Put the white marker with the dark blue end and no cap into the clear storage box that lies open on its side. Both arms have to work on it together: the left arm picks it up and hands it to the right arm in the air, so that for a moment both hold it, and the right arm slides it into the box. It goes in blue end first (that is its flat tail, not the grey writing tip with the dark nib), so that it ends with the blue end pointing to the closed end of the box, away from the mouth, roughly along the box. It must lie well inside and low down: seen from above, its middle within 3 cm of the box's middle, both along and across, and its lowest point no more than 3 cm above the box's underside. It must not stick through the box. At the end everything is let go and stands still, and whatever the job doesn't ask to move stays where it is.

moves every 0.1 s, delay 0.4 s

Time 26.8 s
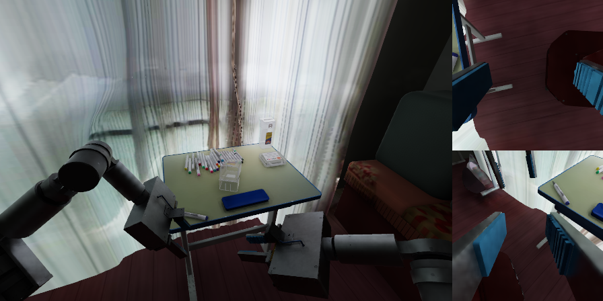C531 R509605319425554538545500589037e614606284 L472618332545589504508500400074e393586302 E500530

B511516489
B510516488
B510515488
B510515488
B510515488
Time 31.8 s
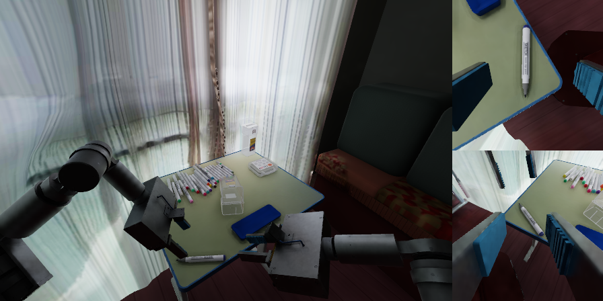C531 R509605319425554538545500589037e614606284 L472618332545589504508500400074e393586302 E500530

hold
hold
hold
L504504500500500502460
L508508500500500504460
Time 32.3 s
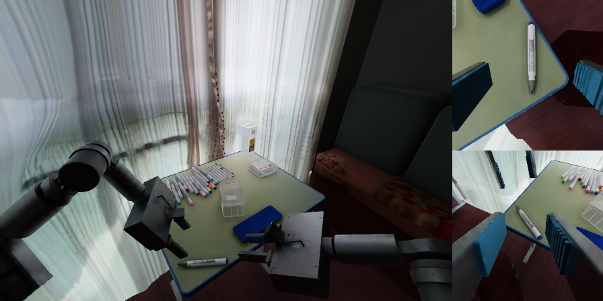C531 R509605319425554538545500589037e614606284 L472618332545589504508500400074e393586302 E500530

L518519501500500508477
L525528501500501511491
L528530500499501512500
L528528501499500512500
L520520500500501508500e539505496
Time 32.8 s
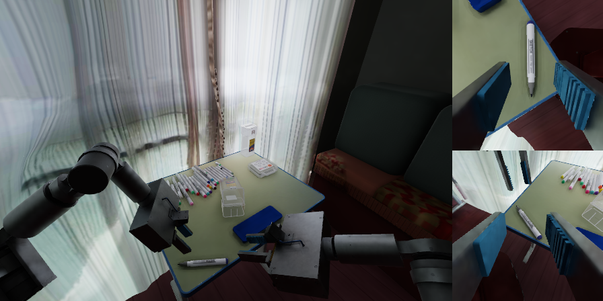C531 R509605319425554538545500589037e614606284 L475623332539592504508500400034e399586303 E500530

L512512500500501505500e527508494
L506506499
L502501499
hold
hold
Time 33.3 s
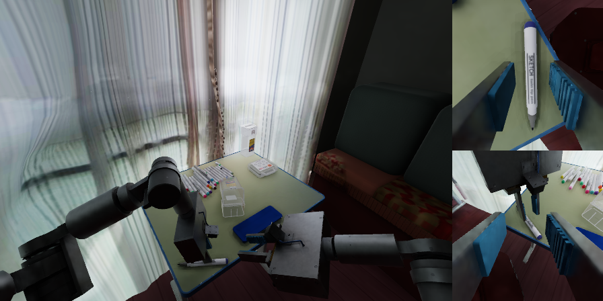C531 R509605319425554538545500589037e614606284 L486635333523597502507501400030e417586303 E500530

L499507501
L499514502
L499517501
L499517500
L499514500e502515493
L499512500e504515493
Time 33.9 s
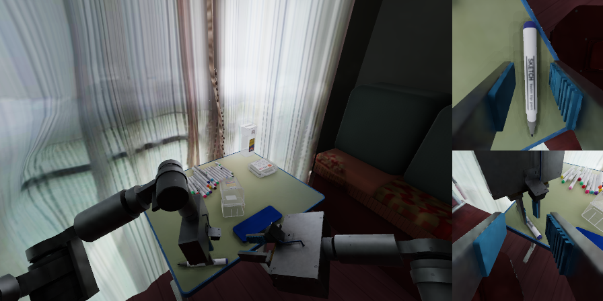C531 R509605319425554538545500589037e614606284 L487639333522597502507501400030e419589302 E500530

L500507500500499500476
L500502500500499500476
L500500500500500500493
L500499500500500500494
L500499500500500500494
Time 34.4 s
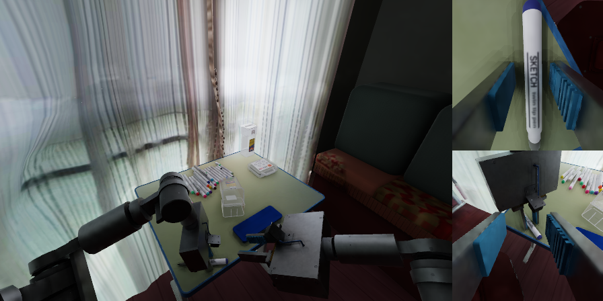C531 R509605319425554538545500589037e614606284 L486645333522598503507501400014e419593300 E500530

L500500500500500500494
hold
hold
hold
hold
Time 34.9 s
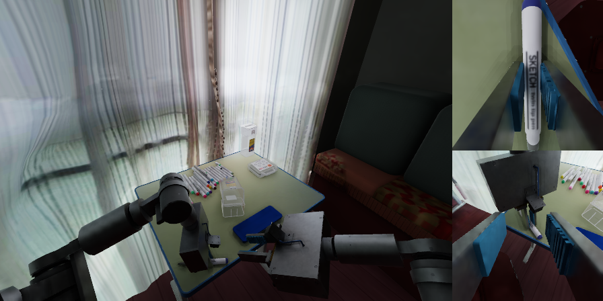C531 R509605319425554538545500589037e614606284 L486645333522598502507501400013e420592301 E500530

L500494500
L500487500
L500472500500498500490
L500460500500497500490
L497461502500481502490
L493467504499464505490
L492479504498459506490
L492489504497458505490
L492493503496458505490
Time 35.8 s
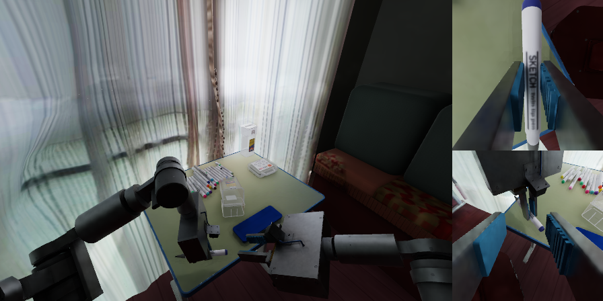C531 R509605319425554538545500589037e614606284 L485631333520598505522500402013e422587302 E500530

Re504496501 L492493503496458504490
Re504496501 L493492502495458503490e509484502
L492493502494457502490e506481503
L492492503494457501490
L493492503494458500490
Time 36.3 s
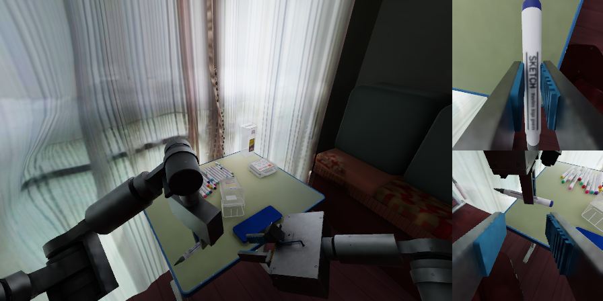C531 R509605319425554538545500589037e614606284 L481624335505600508585500448013e430581302 E500530

L493492503494458499490
L493493503494457498490e495490503
R494500503 L493493503494458497490e489494505
R488500506 L492493503494458496490
R476500511 L493494502496464496490
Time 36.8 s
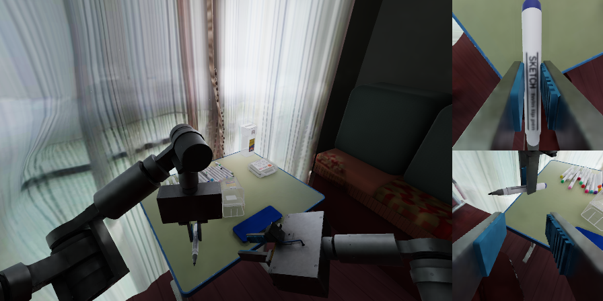C531 R509605319425554538545500589037e614605285 L477620336501600498596500527013e433575302 E500530

R468500516 L494495502497470497490
R474499512 L496497502498480497490e488503503
R482499507 L498498501499488498490e486500504
R491499504 L498500501500495500490
R498500501
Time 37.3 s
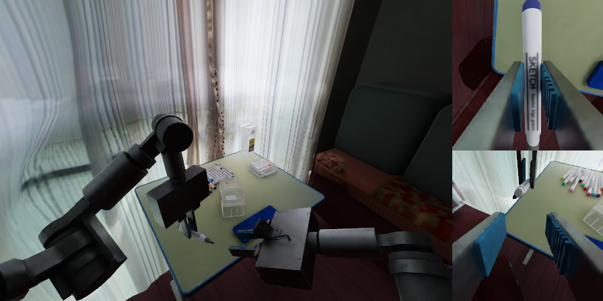C531 R499605324425554538545500589037e608604288 L473617337512599493552500586013e430575303 E500530

hold
hold
R494501503
R489503506
R478508511
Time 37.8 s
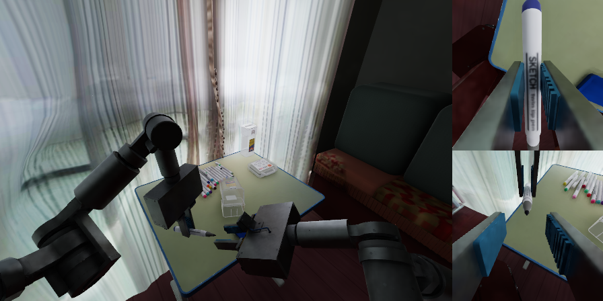C531 R495605326425554538545500589037e601603291 L473617338513599493545500589013e427576304 E500530

R469513515
R473511512
R480508509
R486506507
R490504504
R495502502500500500470e500495504
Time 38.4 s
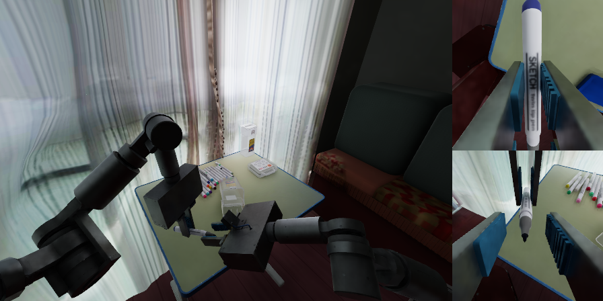C531 R484610332425554538545500589037e595603292 L473617338513599493545500589013e427576304 E500530

R498500500500500500470e502495503
R500499501501500500490
R500500500500500500494
R500500500500500500494
R500500500500500500495
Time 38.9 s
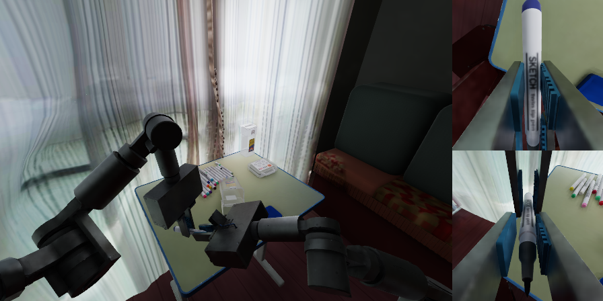C531 R480611334425554538545500589013e592602293 L473617338513599493545500589013e427576304 E500530

hold
hold
hold
hold
L500499500500500500528
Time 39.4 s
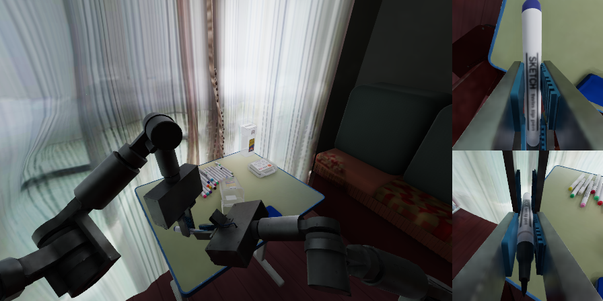C531 R480611334425554538545500589013e592602293 L473617338513599493545500589013e427576304 E500530

L500499500500500500528
L499494500500500500513
L499488500e493487504
L491476497e488483506
L483467494
R505501503500505500490 L474472488
R509502507500510500490 L469481482
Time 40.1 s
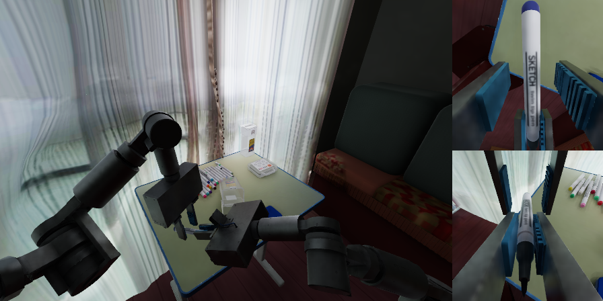C531 R480611334425554538545500589013e592602293 L472612337513599494546500589040e425574305 E500530

R519504515500520500490 L475490485
R528505522500528499490 L485495491e480499503
R536507528500537499490 L494498496e482494503
R542508532500543499490e460513486 L497499499
R538507528500538499490e461507488
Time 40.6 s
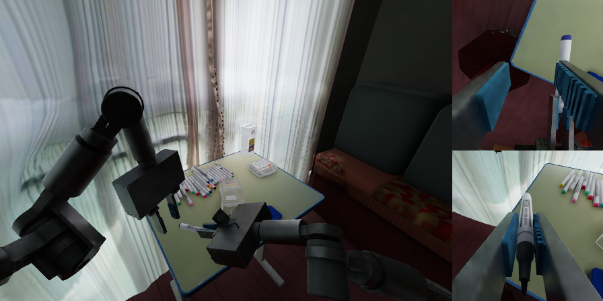C531 R485612338433554550560501580013e589605291 L461602331513599494546499589040e419571306 E500530

R531506522500533500490
R521504515501522500490
R512502509500513500490 Le493495501
R506500504500506500490 Le493495501
hold
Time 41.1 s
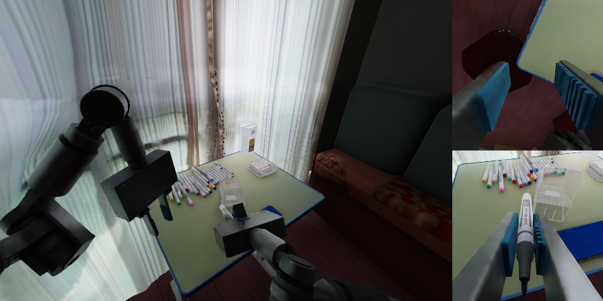C531 R505616352480555581597500523013e575609286 L459602330513599493546500589040e414570307 E500530

Re502497503
Re502497503
hold
hold
hold
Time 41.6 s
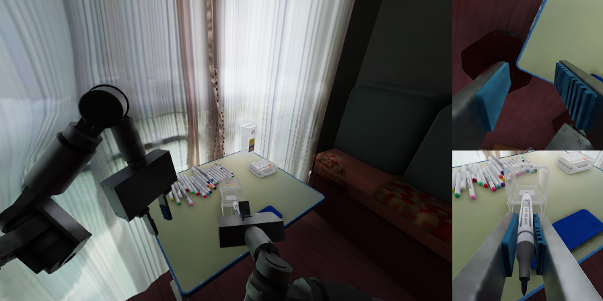C531 R508617354490555583599500512013e570608285 L458601330513599494545500589040e413569307 E500530

hold
R499503506
R499505512
R498510524
R496513534
R496515539
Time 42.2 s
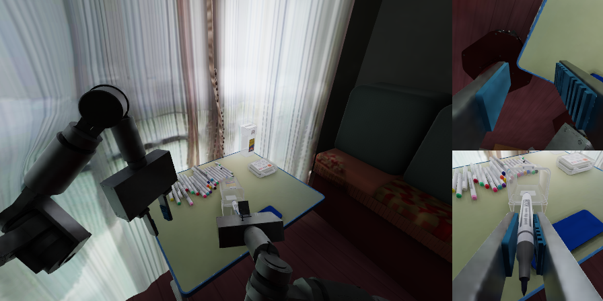C531 R507617355489554583599500512013e570607286 L459601330513599493546500589040e413569307 E500530

R495516540
R495517538
R495517537
R496513530
R497509522
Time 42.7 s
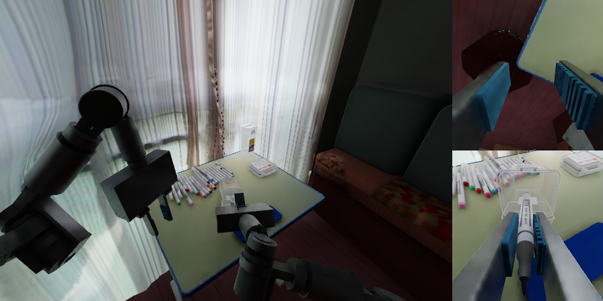C531 R506625375490555583599500512013e569604289 L459601330513599493546500589040e413569307 E500530

R497506515
R498505512
R498504509
R498504508
R499502505
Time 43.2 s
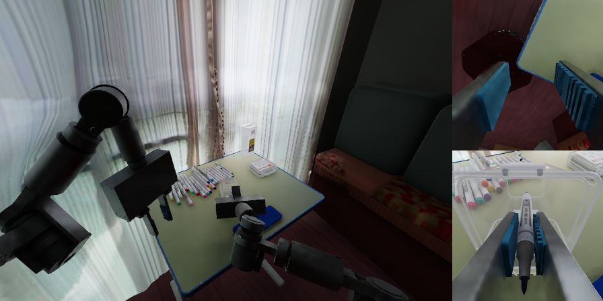C531 R505631387490555583599500512013e566600290 L459601330513599493545500589040e413569307 E500530

hold
hold
hold
R500500500501500500518
R500499500501500500518
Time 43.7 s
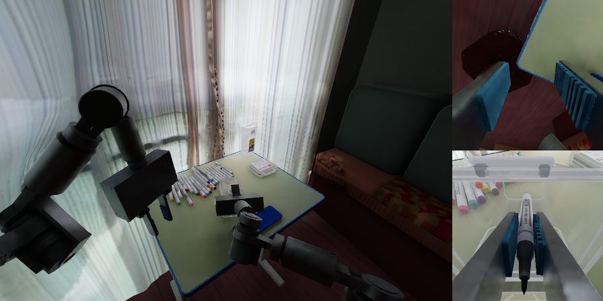C531 R504633391490555583599500512013e564599291 L459601330513599493545500589040e413569307 E500530

R501496494500500500508
R501494488
R503488475
R505482465
R505479463
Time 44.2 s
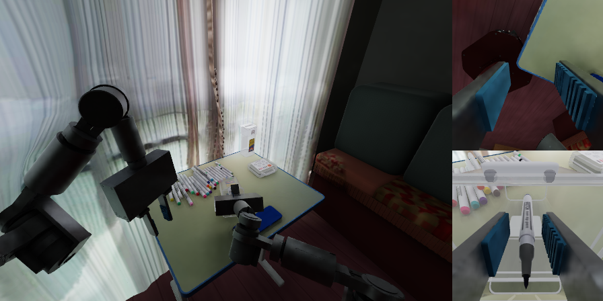C531 R504632389490554583599500512030e565600290 L459601330513599493545500589040e413569307 E500530

R506477464
R504482474
R503489485
R502495493
R500498498
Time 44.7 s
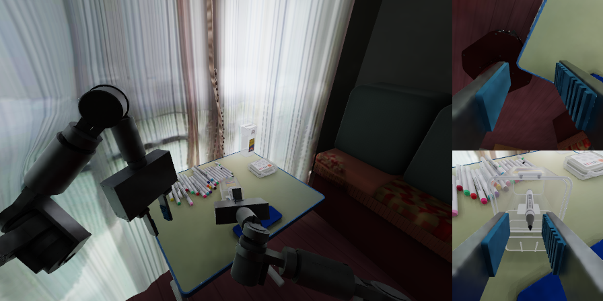C531 R505622372490554583599500512030e569603289 L459601330513599493546500589040e413569307 E500530

hold
hold
hold
hold
hold
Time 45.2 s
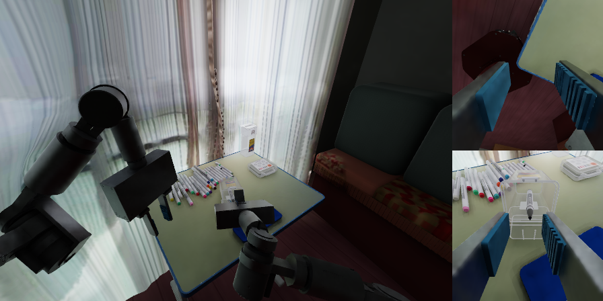C531 R506619368489554583599500513030e570604289 L459601330513599493546500589040e413569307 E500530

hold
hold
hold
hold
hold
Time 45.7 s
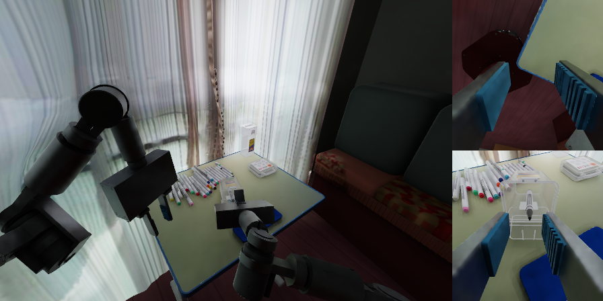C531 R506619368489554583599500513030e570604289 L459601330513599493546500589040e413569307 E500530

hold
hold
hold
hold
hold
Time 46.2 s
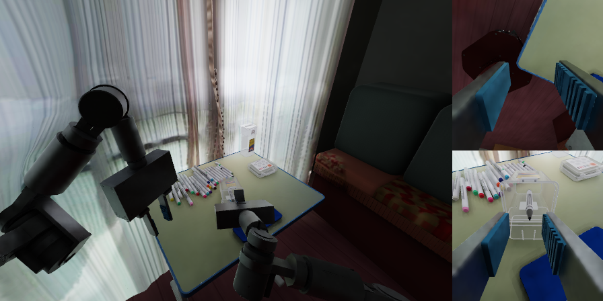C531 R506619368489554583599500512030e570604289 L459601330513599493546500589040e413569307 E500530

done
